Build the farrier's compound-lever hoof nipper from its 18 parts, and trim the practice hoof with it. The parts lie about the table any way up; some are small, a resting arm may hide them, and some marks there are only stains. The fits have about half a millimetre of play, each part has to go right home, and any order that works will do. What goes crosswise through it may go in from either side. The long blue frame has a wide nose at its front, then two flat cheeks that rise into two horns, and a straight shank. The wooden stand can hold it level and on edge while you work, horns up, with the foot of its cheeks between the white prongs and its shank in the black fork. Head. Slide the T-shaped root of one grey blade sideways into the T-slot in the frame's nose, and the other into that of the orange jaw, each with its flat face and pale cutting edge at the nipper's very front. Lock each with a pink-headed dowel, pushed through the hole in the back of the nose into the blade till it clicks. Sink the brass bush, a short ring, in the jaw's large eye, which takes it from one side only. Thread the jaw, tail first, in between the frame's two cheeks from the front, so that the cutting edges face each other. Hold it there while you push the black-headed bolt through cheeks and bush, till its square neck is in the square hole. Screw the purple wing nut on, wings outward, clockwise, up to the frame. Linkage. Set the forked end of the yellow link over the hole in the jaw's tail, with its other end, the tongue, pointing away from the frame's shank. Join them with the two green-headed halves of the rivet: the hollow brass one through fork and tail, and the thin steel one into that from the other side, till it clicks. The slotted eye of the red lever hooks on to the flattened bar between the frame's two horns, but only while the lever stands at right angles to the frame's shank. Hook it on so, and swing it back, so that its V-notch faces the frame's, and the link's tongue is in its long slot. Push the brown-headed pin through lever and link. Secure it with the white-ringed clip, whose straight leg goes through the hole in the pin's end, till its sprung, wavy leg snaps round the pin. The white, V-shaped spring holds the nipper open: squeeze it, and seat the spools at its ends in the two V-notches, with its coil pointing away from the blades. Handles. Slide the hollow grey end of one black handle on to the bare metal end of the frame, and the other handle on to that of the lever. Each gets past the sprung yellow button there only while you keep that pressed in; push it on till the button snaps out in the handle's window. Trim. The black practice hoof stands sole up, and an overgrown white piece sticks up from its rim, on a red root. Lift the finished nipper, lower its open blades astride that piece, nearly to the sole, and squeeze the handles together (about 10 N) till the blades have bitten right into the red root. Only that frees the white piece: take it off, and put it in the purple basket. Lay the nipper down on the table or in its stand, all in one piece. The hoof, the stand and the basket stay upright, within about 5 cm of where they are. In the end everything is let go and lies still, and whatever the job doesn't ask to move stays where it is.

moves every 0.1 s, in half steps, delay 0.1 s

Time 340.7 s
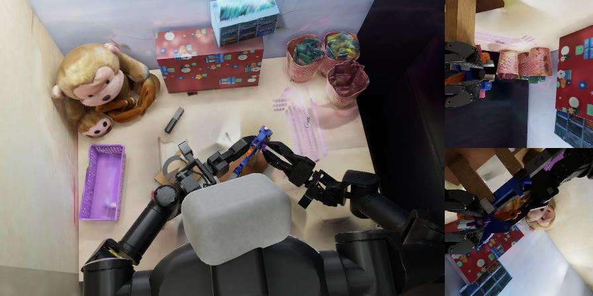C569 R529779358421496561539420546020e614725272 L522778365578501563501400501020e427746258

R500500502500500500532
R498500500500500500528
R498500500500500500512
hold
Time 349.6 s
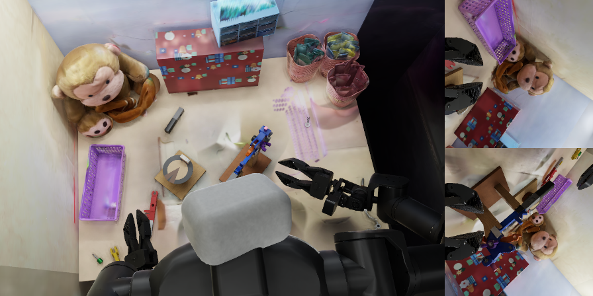C569 R540785340414525544515430570033e627709269 L428780304476508597581447525028e430721186

R508512464489492491500 L484538463488496507500
R511516453485490491500 L477542454487496509500
R515520447481488489500 L474552442483496511500
R506514464486492493500 L483536459487496509500
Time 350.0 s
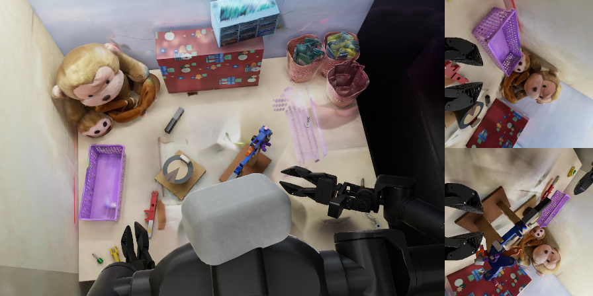C569 R543788333413535535506436577032e629704268 L425788296474515595584454530028e431719184

R508512464488492493500 L483532457487496509500e490492497
R511518453485490489500 L477538448483496511500e486488495
R518520445483488487500 L478548438479498513500
R508512462488492493500 L487532457485500509500
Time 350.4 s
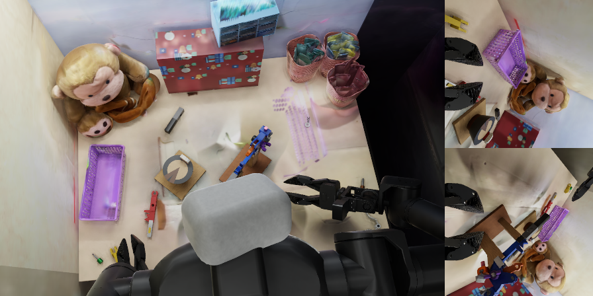C569 R545791325414544526496444583032e631700268 L421795287470522593586464537028e430717183

R511514461488492493500 L483530455483498509500
R514520445483488489500 L478532444479498513500
R516520443481488487500 L476534438477498515500
R516520441481488487500 L476530442475500514500
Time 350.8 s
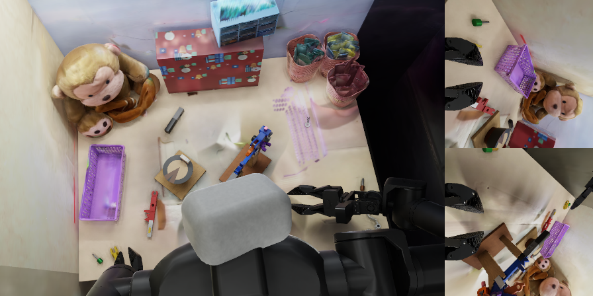C569 R548794316416553515486453587032e632696268 L417801278467531589588475541028e430714181

R520524433479486487500 L476528444471500516500e479466487
R515518447483490489500 L481518459479500513500
R515518449481490487500 L488510469477502511500
R516518443479486487500 L488510471473502512500
